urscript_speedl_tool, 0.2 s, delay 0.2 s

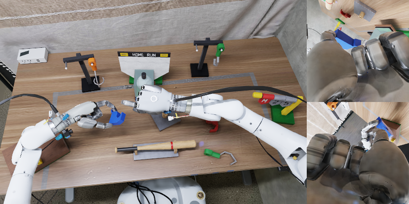R -83 760 394, -61 69 39, 69 70 -17, 36, tips -51 -137 240, -48 -182 240, -21 -138 141, 0 -139 138, 20 -145 131. L -161 838 376, 83 53 -17, 21 -2 98, 48, tips -55 133 237, -55 193 237, -21 140 139, 0 142 135, 20 148 127. Camera 1030, 0 88 47, 100 0 0

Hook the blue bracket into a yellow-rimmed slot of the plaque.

speedl(in_tool([0.009, 0.002, 0.004, -0.06, 0.03, 0.00]), a=5) # right
rq_move(149) # right
set_thumb([0.000, 0.000, 0.000]) # right
set_index([0.000, 0.000, 0.000]) # right
set_middle([0.000, 0.000, 0.000]) # right
set_ring([0.000, 0.000, 0.000]) # right
set_little([0.000, 0.000, 0.000]) # right
speedl(in_tool([0.004, -0.007, 0.000, 0.01, 0.01, 0.00]), a=5) # left
rq_move(255) # left
set_thumb([0.000, 0.000, 0.000]) # left
set_index([0.000, 0.000, 0.000]) # left
set_middle([0.000, 0.000, 0.000]) # left
set_ring([0.000, 0.000, 0.000]) # left
set_little([0.000, 0.000, 0.000]) # left
